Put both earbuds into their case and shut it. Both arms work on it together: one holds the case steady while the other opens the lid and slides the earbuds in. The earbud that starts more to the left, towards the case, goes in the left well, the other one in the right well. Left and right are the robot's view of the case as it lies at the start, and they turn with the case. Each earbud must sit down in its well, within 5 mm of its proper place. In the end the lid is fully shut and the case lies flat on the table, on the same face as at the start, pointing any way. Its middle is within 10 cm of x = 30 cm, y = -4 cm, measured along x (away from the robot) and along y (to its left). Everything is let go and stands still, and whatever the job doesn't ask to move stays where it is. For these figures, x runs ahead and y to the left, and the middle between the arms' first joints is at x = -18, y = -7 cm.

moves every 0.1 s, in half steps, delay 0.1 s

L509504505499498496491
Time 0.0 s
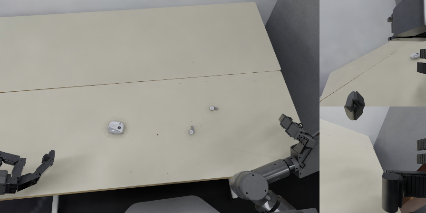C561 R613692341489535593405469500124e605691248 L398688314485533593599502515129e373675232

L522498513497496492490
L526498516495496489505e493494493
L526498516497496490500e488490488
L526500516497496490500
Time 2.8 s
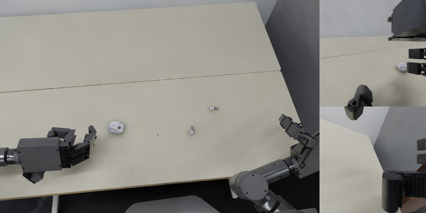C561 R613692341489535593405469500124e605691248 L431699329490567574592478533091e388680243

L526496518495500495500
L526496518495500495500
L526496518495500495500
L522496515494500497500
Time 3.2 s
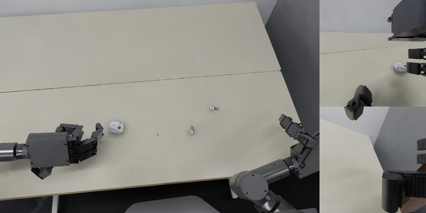C561 R613692341489535593405469500124e605691248 L436701332492571570591477534091e391680246

L522496515494500497493
L526496518494500497493
L526496518494500499505
L526496518494500499500
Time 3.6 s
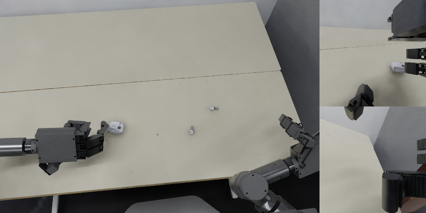C561 R613692341489535593405469500124e605691248 L441702334493575566591478535083e393680249

L526494518496500497500
L526494518496500497500
L524496516494500497500
L524496516494500499493
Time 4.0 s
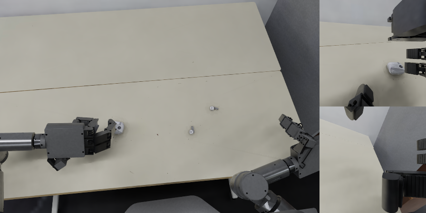C561 R613692341489535593405469500124e605691248 L446704337493579561591480536084e396679253

L524496518496500501493
L525494520496500499505
L526494518494502499500
L526496518496502501500
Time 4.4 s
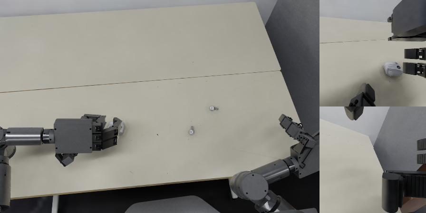C561 R613692341489535593405469500124e605691248 L451706339492582556591484537076e399678257

L524494518496500501500
L522494515496500499500
L514492512
L514492512498500500493
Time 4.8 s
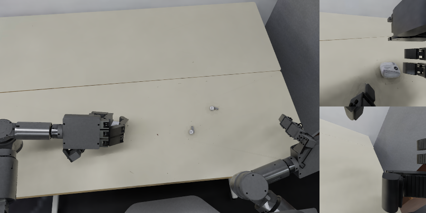C561 R613692341489535593405469500124e605691248 L455707341491585552592486537077e402677261

L516492514498500502493
L516492514500500502505
L514492512498498500500
L515492510
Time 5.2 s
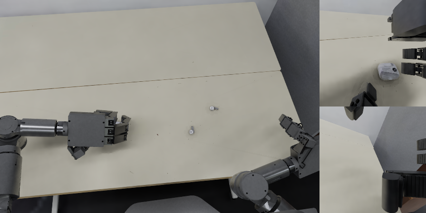C561 R613692341489535593405469500124e605691248 L458708343490586550592489537069e404675264

L512492512500500500500
L512492512
L511490510500500500500
L511490510
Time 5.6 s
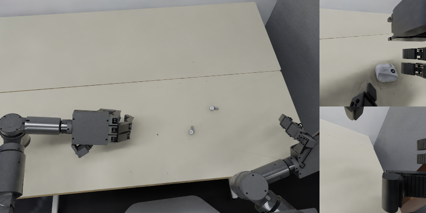C561 R613692341489535593405469500124e605691248 L460709344489587548592491538069e405675265

L509490509500500500500
L509490509
L509490509
L507490509500500500500
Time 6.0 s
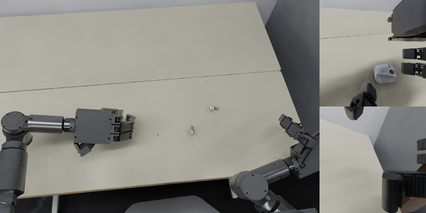C561 R613692341489535593405469500124e605691248 L462709345488587547592492538069e406674266

L507490507
L507490507
L507490509
L507490509500500500500
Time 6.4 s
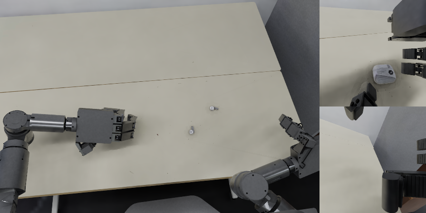C561 R613692341489535593405469500124e605691248 L462709345488588547592493537069e407674267

L507490507
L507490507
L507490509
L507490509500498498500
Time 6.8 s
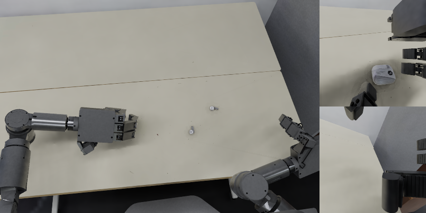C561 R613692341489535593405469500124e605691248 L463710345487588546593494537069e407673268

L507490507
L507490507500500500500
L505488509
L505488509
